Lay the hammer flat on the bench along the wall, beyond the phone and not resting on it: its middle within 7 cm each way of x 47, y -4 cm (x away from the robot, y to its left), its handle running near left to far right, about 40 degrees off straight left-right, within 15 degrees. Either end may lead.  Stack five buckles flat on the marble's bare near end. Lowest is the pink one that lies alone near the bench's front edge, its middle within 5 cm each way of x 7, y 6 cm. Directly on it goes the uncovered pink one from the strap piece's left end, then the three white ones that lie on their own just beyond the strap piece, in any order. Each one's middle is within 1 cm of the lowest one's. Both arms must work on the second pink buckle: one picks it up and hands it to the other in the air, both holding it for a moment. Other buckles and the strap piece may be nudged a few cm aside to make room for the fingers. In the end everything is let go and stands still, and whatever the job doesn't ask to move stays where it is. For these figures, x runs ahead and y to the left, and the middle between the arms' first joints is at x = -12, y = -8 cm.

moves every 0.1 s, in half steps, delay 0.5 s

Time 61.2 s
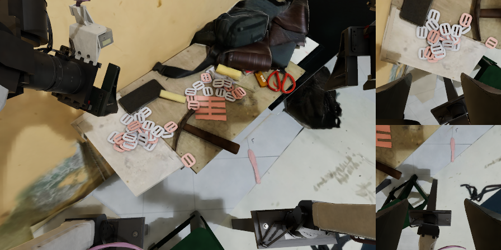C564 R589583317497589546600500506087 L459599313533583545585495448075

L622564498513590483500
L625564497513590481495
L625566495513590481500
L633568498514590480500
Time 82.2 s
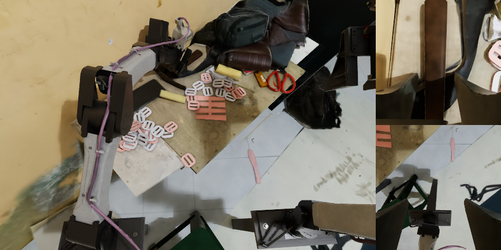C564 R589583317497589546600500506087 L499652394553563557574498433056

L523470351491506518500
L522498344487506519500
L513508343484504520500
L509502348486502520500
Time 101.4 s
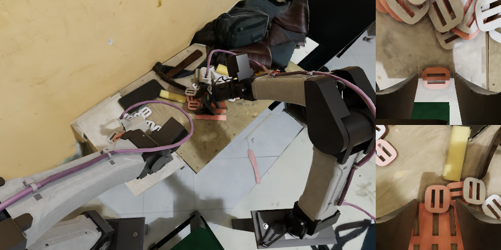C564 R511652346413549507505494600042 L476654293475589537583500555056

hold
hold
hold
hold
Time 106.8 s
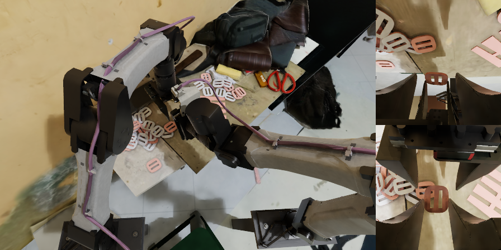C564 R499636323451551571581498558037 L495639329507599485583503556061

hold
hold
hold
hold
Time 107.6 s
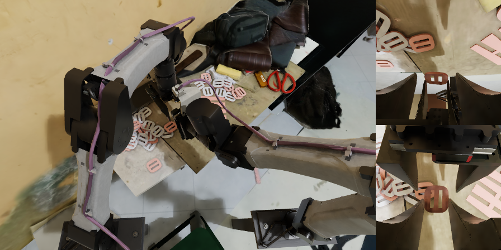C564 R500636323452550572582498557037 L496639329508598484584502555061

R499496502498504506490
R499496502
R499496502
hold
hold
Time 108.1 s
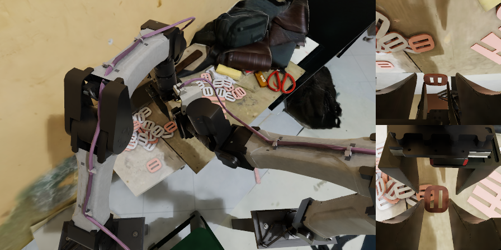C564 R499635324451549573584502555037 L496639329509598484585501553061

hold
hold
hold
L500500500500500500460
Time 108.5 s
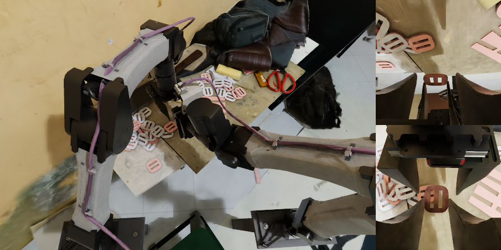C564 R499635324452548573584503554037 L496639328509598484585501552061

L500500500500500500460
L500500500500500500460
L500500500500500500465
L501500498500500500465
L501500498500500500465
R499498502500500500526
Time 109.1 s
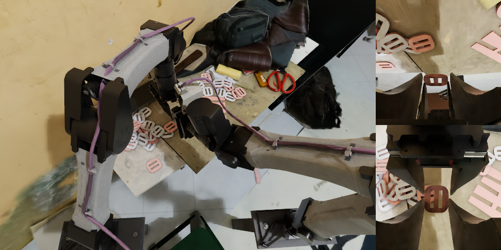C564 R499635324452548573584503554037 L496640328509598483585501552036

R500498500500500500526
R499498502500500500522
hold
hold
hold
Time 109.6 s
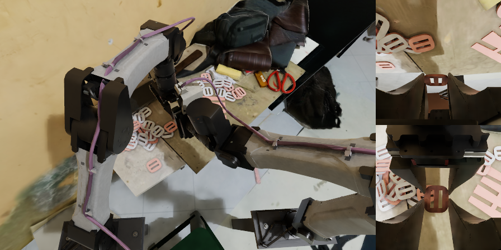C564 R499635324452548573584503554039 L496640328509598483585501552036

hold
hold
hold
hold
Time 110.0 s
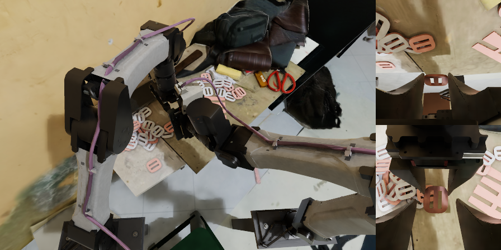C564 R499635324452548573584503554061 L495640328509598483585501552036

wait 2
R515484478
R529470455
R562444437499504502500
R583428426497506501500
R609432453492514499500 L485496477
R623442479486520497500 L469494452502498501490
R632454502483524494500 L446482420506496500490
R630450512481524495500 L430462406515494501490
R617434518484520498500 L421466396516494502490
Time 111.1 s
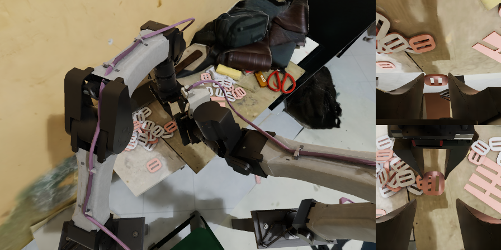C564 R508629315454553572585502553061 L495640328509598483585501552036

R615428519485516499500 L419482396514496503490
R616432515486514497500 L430510412509498503490
R617438513485510494500 L442526432509500505490
R596444512489506496500 L466536466508502503490
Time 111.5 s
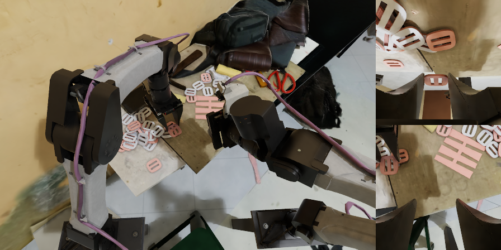C564 R533623312470565569592499540061 L488641314508598481584503554036

R576452513492500497500 L480538490504504500490
R537472509496494499500 L489538507505504498490
R512488507498490499500 L494538504501504496490
R495494502500490500500 L494534500
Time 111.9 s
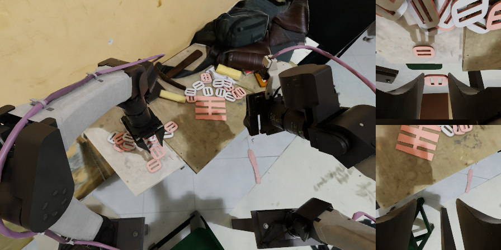C564 R559613314487576564598499521061 L477643296509598485582501557036

R495494502500492500500 L496530499497502497490
R497492503 L497520501
R497492503 L497512501
R497494503 L497506501
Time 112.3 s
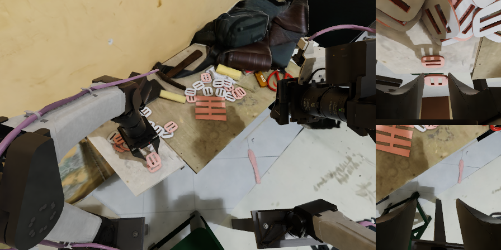C564 R567609315489578562598498519061 L476648296510599489583498556036

R497494503 L497506501
R497494503 L497506503
R497494503 L497506503
R497494503 L497504503
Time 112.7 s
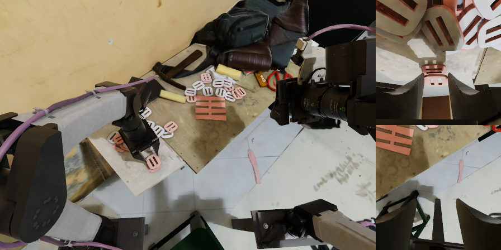C564 R566609315489578561598498521061 L475651296511599487583497555036

R497494503 L497504503
R497494503 L497504503
R497494501 L497504503
R499496502 L499504504
L499504504
L499504502
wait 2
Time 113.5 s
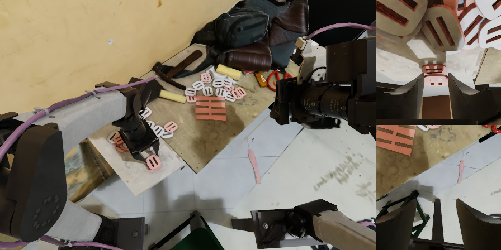C564 R566608316488578561597498522061 L475651296512599487583497555036

hold
hold
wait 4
L500502500
L500504500
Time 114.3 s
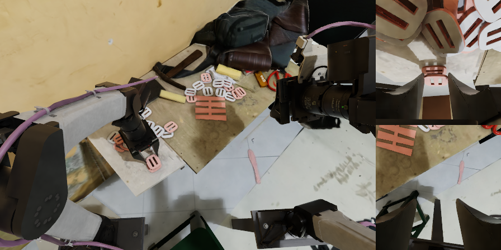C564 R566608316487578561597498523061 L475652296512598487583497555037

L499506497497500501490
L500506496
L500510494493500502490
L498512493493500502490
L500510494493500502490
L500508494493500502490
L500510494493500502490
L500510496
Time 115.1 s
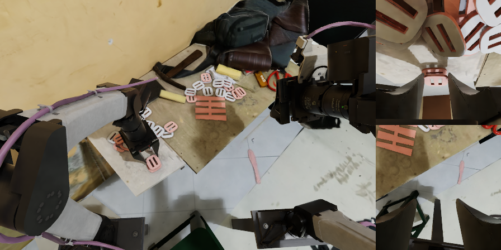C564 R566608316487578561597498523061 L475653296511598486583498555037

L500500500500500500490
hold
hold
hold
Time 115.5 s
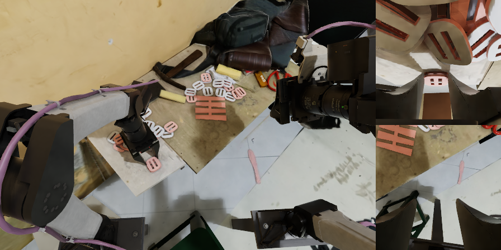C564 R566608316487578561597498523061 L475655295511598482583501555037

L500500500500500500515
L500500500500500500515
L500500500500500500513
hold
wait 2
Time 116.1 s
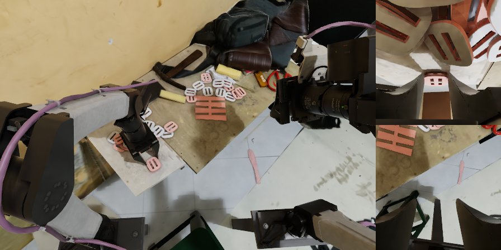C564 R566608316487578561597498523061 L475655295511598482583500555037

hold
hold
hold
hold
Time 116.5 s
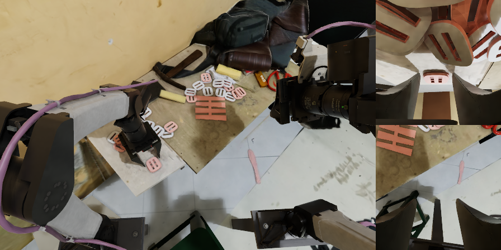C564 R566608316487578561597498523061 L475655295512598482583500555050

L502486507507500498500
L503470514516500497500
L505448521525500494500
L507430526535500492500
L513420535533508493500
L518420537527516497500
L537432573535536498500
L555442604548554498500
L564456620553568500500
L564470620552572502500
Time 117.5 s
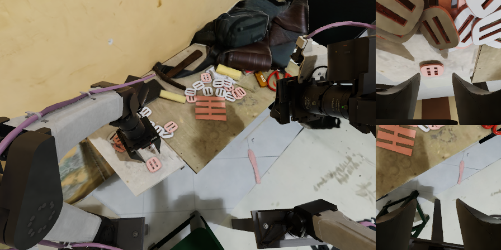C564 R566608316487578561597498523061 L476646299515599496584490554050

L561474617552574504500
L563470619554576505500
L564468620556576506500
L566468620556578506500
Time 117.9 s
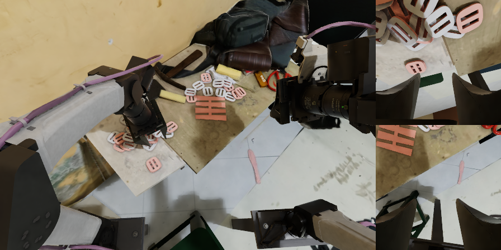C564 R566608316487578561597498523061 L484639312519598512592479532050

L571472620554578505500
L575474621554580503500
L583486627554580503500
L589494629555582501500
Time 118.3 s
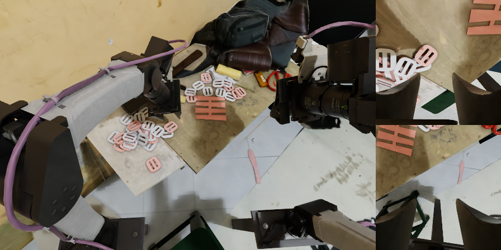C564 R566608316487578561597498523061 L494637332526592530597475491050

L584504614549572501500
L574506594540564502500
L552510560528546500500
L535514538520532497500
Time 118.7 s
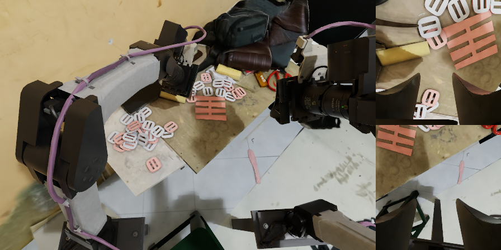C564 R566608316487578561597498523061 L506637356540581544584487447050

L522516521513520494500
L517518517508514495500
L510520508504512495500
L505526504501508496500
